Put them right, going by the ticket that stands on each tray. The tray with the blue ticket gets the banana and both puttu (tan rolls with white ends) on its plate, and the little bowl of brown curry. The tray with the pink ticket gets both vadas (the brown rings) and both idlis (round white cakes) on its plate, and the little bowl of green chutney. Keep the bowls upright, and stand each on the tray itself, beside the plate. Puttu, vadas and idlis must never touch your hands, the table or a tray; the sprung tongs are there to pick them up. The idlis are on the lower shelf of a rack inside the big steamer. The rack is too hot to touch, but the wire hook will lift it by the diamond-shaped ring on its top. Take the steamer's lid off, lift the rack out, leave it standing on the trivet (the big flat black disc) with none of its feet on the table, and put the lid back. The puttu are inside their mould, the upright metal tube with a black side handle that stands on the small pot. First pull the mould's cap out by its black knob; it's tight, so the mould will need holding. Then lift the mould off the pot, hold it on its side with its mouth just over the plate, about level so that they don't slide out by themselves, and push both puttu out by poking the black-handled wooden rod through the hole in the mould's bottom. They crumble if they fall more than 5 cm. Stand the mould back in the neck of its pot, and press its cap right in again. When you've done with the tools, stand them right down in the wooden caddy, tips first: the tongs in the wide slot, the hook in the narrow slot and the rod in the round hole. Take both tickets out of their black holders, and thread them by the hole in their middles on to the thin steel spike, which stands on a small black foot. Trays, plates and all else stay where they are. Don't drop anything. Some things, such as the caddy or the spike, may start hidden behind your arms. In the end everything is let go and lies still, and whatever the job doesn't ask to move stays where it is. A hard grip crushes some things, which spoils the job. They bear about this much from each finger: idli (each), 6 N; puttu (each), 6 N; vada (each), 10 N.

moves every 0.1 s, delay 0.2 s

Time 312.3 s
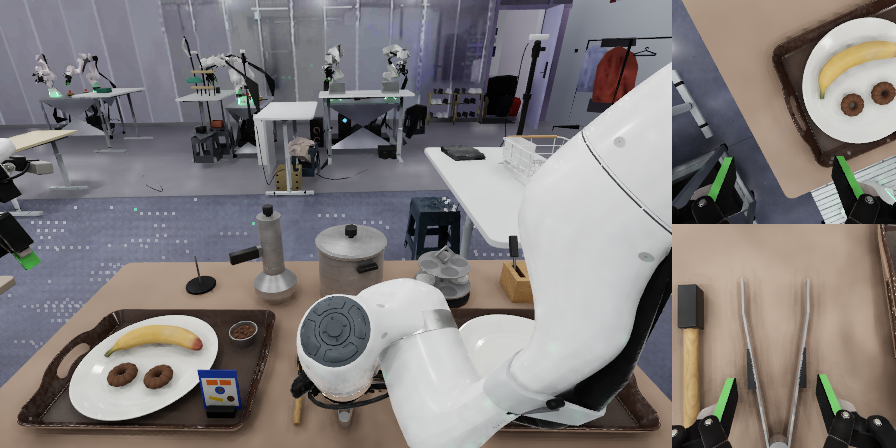C525 R500635366503582557600499496076e579508288 L362581385509598518590500456089e382507258

R500501501501501501476
R500500500501500500480
R500500500500500500491
hold
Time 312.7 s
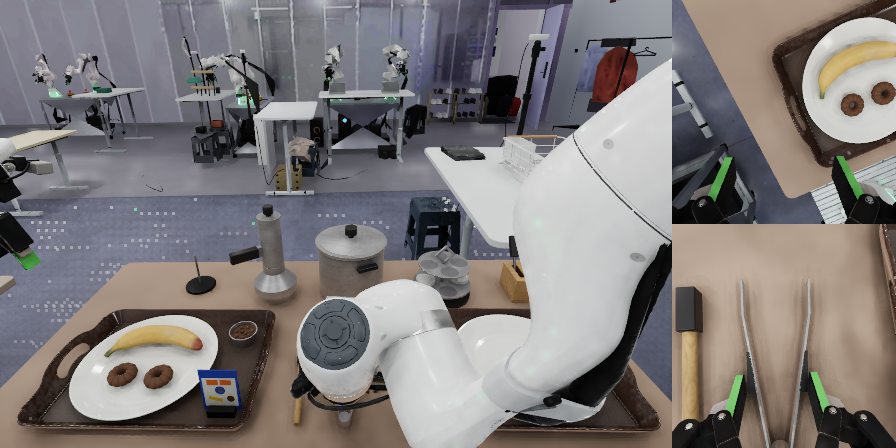C525 R501636366503582557600500495053e578508289 L362581385509598518590500456089e382507258

hold
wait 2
R500495501496500500500
R500489501492500500500
R499475503486498500500
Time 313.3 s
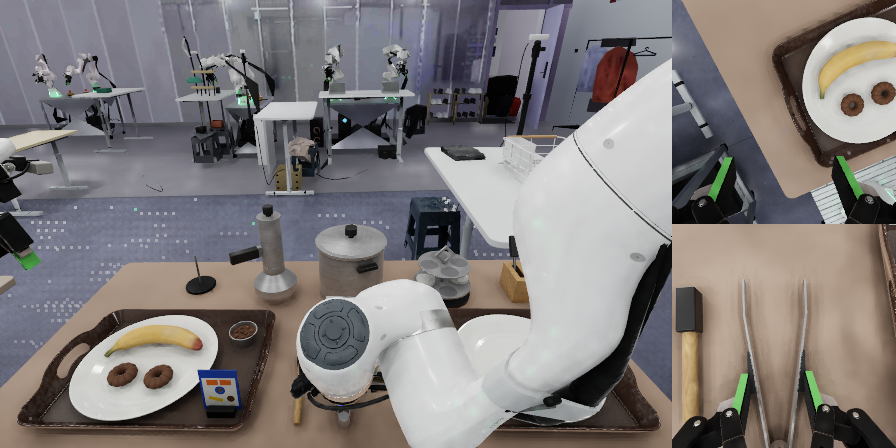C525 R500636366503583556600500495053e579508288 L362581385509598518590500456089e382507258

R499477501489498501500
R498471501486498501500
R491460497486494499500
R482441497485489499500
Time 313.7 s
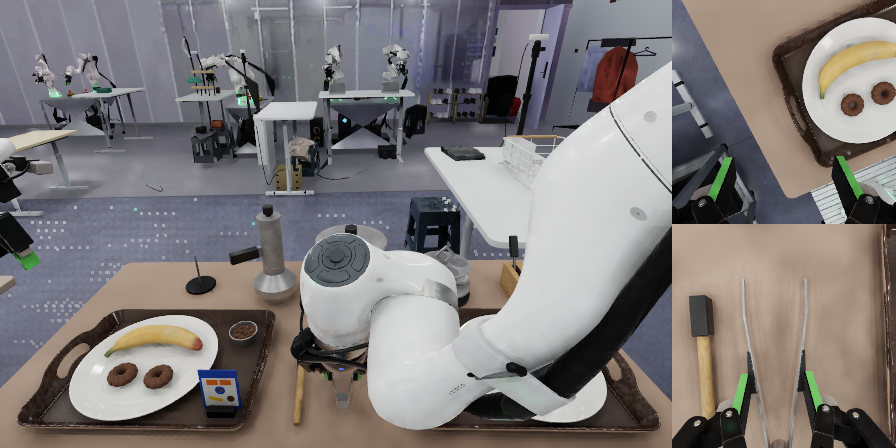C525 R500627367501591541600500496053e581507284 L362581385509598518590500456089e382507258

R469440490490486499500
R461451486493484499500
R450465486495484499500
R444470484494485498500
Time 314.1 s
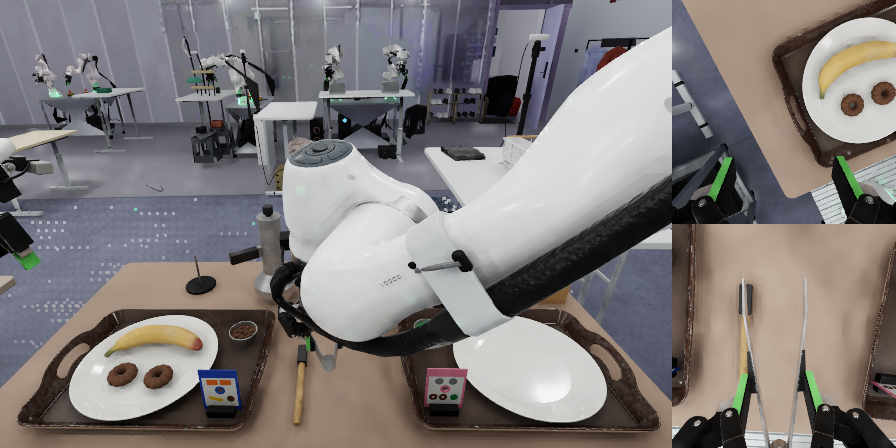C525 R488604364495596527599500517053e581507282 L362581385509598518590500456089e382507258

R439482483494486498500
R439488484495486498500
R438499484496488498500
R438504483497490498500
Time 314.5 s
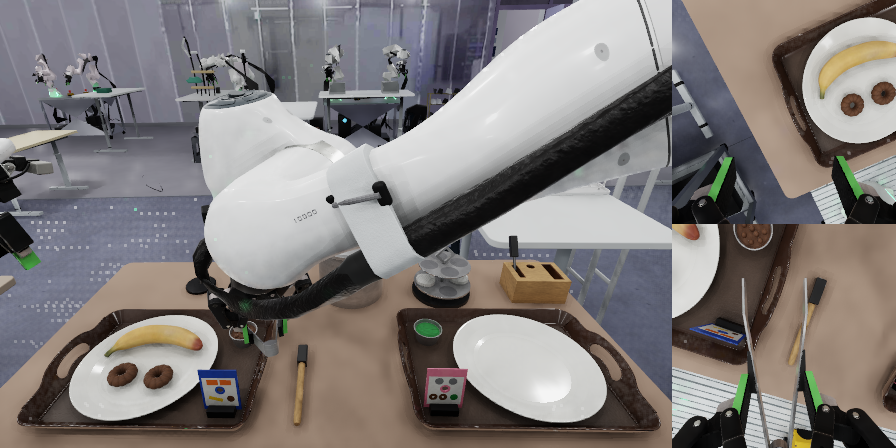C525 R464596357492598518593501538053e572511292 L362581385509598518590500456089e382507258

R441515485498494498500
R445522487499497499500
R456532490
R464537493
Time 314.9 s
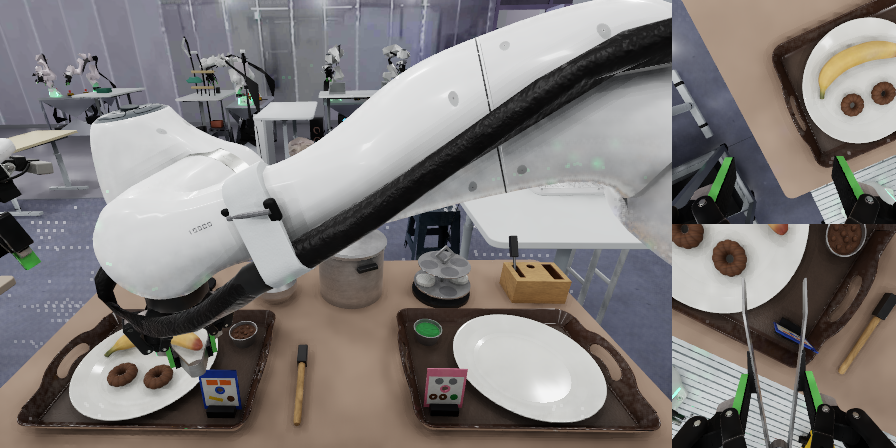C525 R439603350492599513588501548053e556522303 L362581385509598518590500456089e382507258

R479529497
R486519499
R496505501
hold
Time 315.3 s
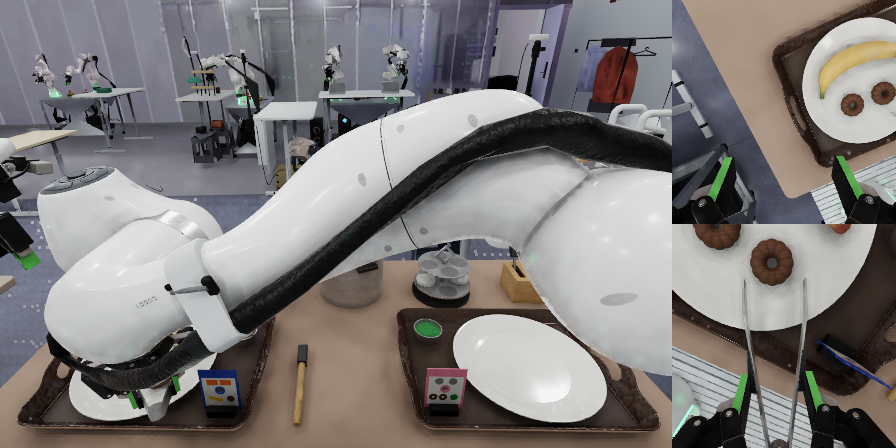C525 R429616347493599513588500548053e546531307 L362581385509598518590500456089e382507258

R500497501
R500497501
R500497501
hold
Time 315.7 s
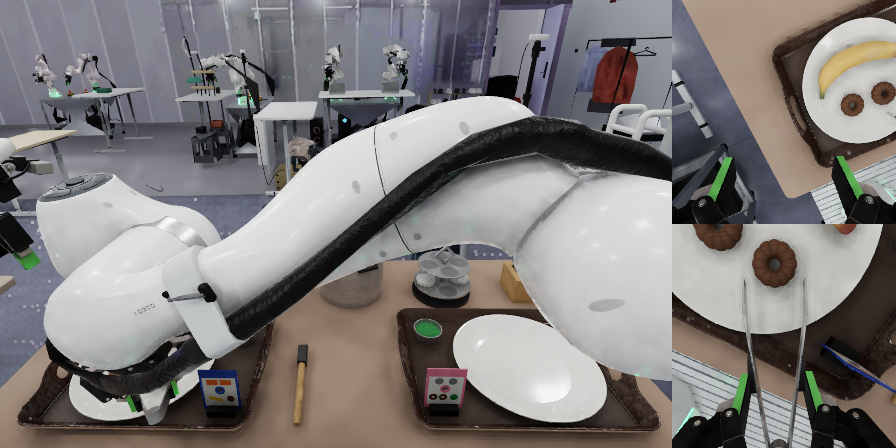C525 R428617347493599513588500548053e545532308 L362581385509598518590500456089e382507258

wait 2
R499504503
R497509505501500500500
R494514509
R492515510
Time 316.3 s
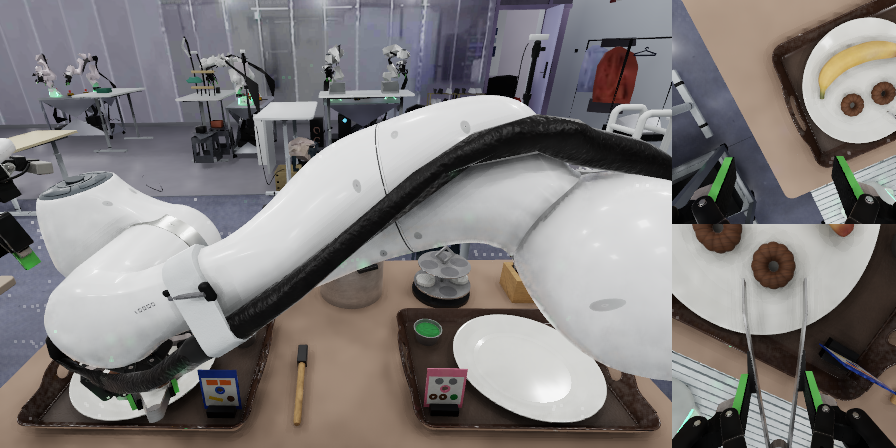C525 R428618348493599514588500547053e545533308 L362581385509598518590500456089e382507258

R493512511
R493510510
R494508507
R495507505
